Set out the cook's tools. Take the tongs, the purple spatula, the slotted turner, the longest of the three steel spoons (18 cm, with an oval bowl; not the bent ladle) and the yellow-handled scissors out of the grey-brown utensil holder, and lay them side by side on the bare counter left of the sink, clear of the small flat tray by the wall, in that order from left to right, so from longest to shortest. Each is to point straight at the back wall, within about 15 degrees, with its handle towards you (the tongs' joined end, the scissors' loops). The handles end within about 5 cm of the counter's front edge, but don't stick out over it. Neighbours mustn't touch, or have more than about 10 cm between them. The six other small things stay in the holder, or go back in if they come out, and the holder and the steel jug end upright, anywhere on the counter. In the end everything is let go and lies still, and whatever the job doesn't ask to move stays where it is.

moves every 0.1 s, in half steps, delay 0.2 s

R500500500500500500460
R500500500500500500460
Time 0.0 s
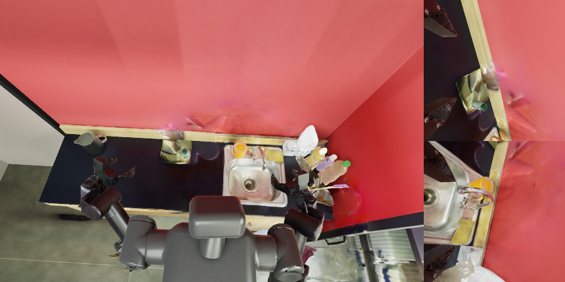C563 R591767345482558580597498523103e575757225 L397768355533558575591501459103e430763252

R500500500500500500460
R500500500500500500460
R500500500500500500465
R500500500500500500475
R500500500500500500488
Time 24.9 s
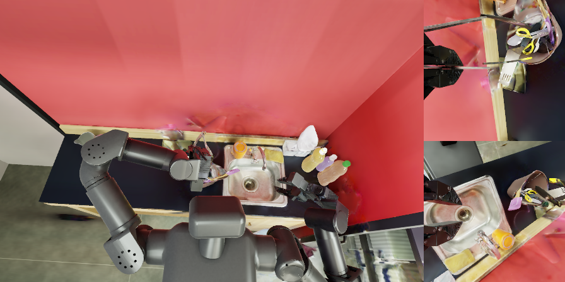C563 R583762325457582539550485585030e613732220 L480739363477574564404474496005e414662318

L507492502
L507492502
L504494502
L504496502
hold
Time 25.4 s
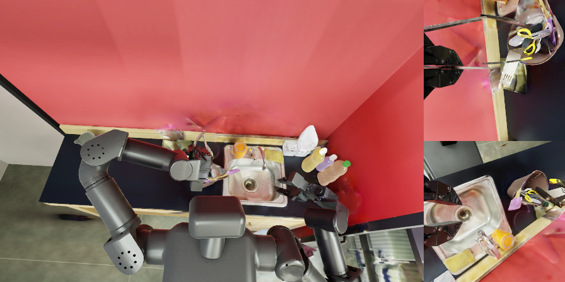C563 R583762325457582539550485585030e613732220 L480739363478573564403474496005e414660318

hold
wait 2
L500502503496496495496e493506500
L496504508492480479496e477526500
L488508517485460461496e454554495
L469514529478438444496e433578488
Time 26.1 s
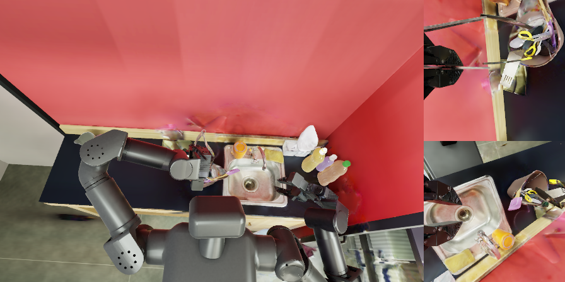C563 R583762325457582539550485585030e613732220 L481738363479575563403478493005e412662317

L438524537472420433496e418596472
L395534544470402430496e408604452
L346548539465388434496e405602431
L300560521464378439496e408592409
L264568496467372450496e414572390
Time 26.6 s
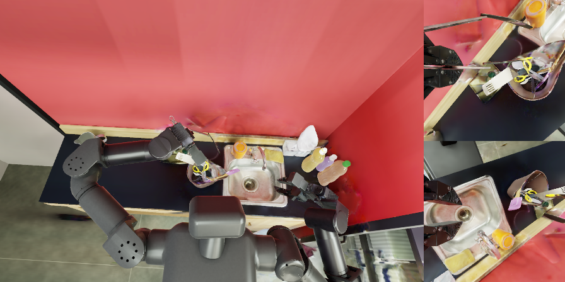C563 R583762325457582539550485585030e613732220 L465742372492594534429519432005e395680310

L245568462468376461496e425546381
L248558432471384472496e438522381
L269540414475396484496e454502392
L308522409480414490496e468488409
L361510422486438495496e478482431
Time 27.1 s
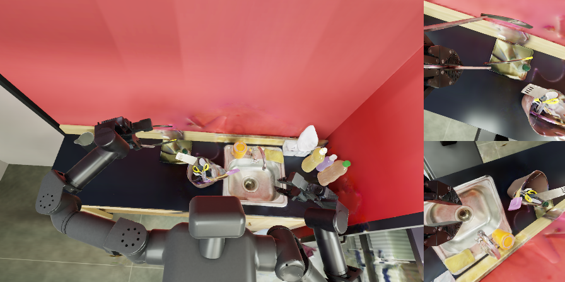C563 R583762325457582539550485585030e613732220 L407754366509599509535505406005e377693285

L417502450492464499496e489488458
L467500477497486500496e497496482
L494502495
L499504496
hold
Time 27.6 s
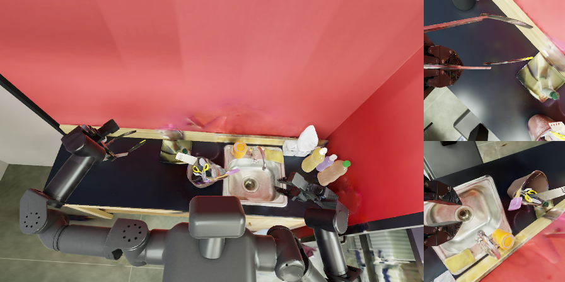C563 R583762325457582539550485585030e613732220 L383756354510599505568497427005e372690272

hold
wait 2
L500506500e501502502
L502524499498504497496e501504502
L504548495495506494496e501508502
L506572491493506490496e501510502
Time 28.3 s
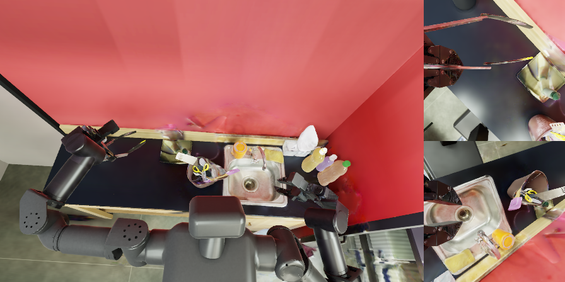C563 R583762325457582539550485585030e613732220 L383757353510599504568496426005e372691271

L510592487493506488496e501514502
L516606485495504484496e500516500
L520614483500498480496e500518497
L519616486503492478496e501520494
L514612485506486478496e500522493
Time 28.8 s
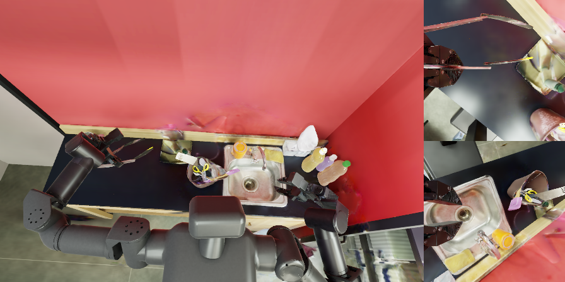C563 R583762325457582539550485585030e613732220 L387777353522597502563488423005e372693271

L506608491510478480496e501522492
L491602494511470482496e500524490
L470592497514462485496e500522487
L450582500516458491496e499518486
L429572496513456498496e499516486
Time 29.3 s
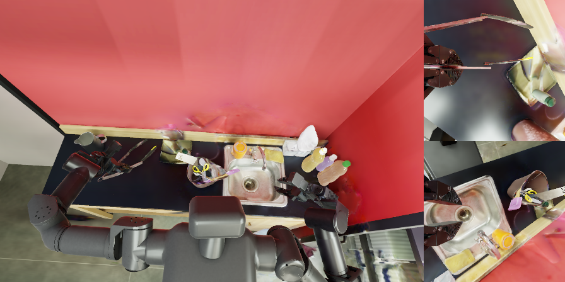C563 R583762325457582539550485585030e613732220 L389801355538590521574484434005e373698270

L417560493511456502496e499514486
L411546492512460506496e499512486
L416534488510466507496e500508487
L432526484506474505496e500506490
L456518485502484503496e501504494
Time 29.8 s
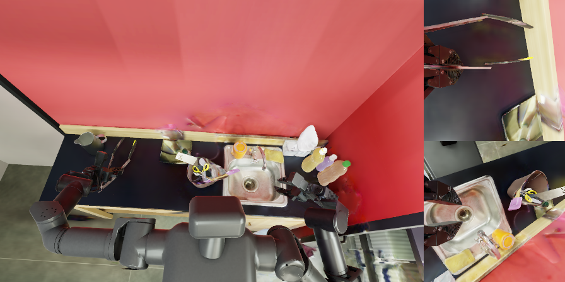C563 R583762325457582539550485585030e613732220 L370813358525584548593492465005e372701267

L482510493501494502496e500502497
L496502498
hold
hold
hold
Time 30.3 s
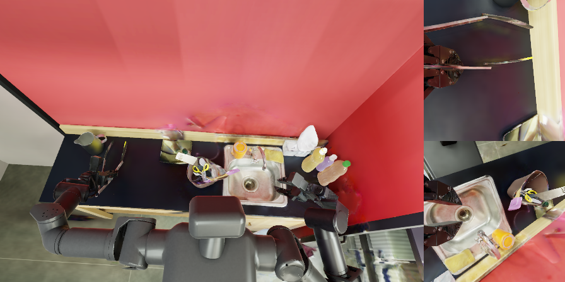C563 R583762325457582539550485585030e613732220 L363817356519584551596494474005e372702265

hold
L502508499499500498496
L501518494497498500496
L498524491
L500524493497500500496
L499516496497500500528
L500504500499498498528
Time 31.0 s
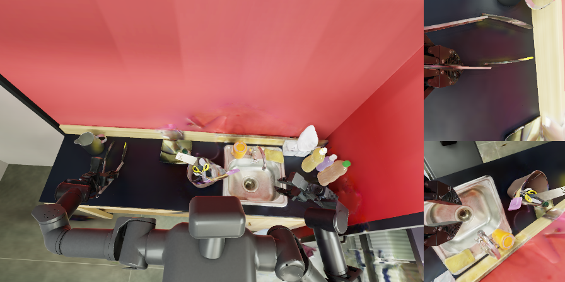C563 R583762325457582539550485585030e613732220 L363820355519584551597494475005e373704265

L499500498500500500522
L499504496498500501508
L499504496
L501504494
hold
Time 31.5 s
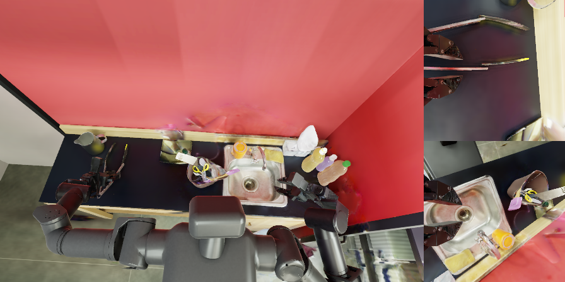C563 R583762325457582539550485585030e613732220 L362821355518584550597494475031e373705265

hold
L495470484
L489438468
L496420475504494502500
L518420487507488502500
L541428494511482502500
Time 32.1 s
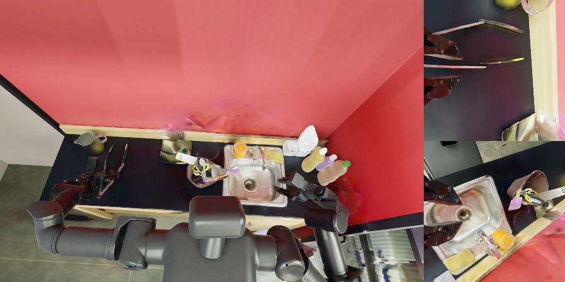C563 R583762325457582539550485585030e613732220 L362812354519583553597493477031e372695266

L547432502516478501500
L555436503518476497500
L554432509519476496500
L556432511518476497500
L555432513519474498500
